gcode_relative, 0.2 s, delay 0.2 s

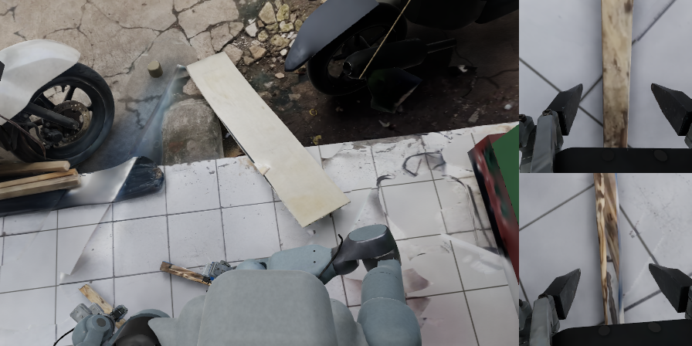R 166 180 44, 4 46 -88, 96 -27 -10, 78. L 31 495 30, 10 13 -99, 78 -62 0, 75. Camera 59 6 1502, 32 1 -95, 2 -100 -1

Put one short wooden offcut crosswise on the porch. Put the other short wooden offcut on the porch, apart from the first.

T1 G91 G1 X-0.7 Y3.3 Z-5.5 A0.1 B-0.4 C0.3 S77.0
T2 G91 G1 X0.4 Y0.6 Z-2.9 A0.0 B0.0 C0.0 S74.5
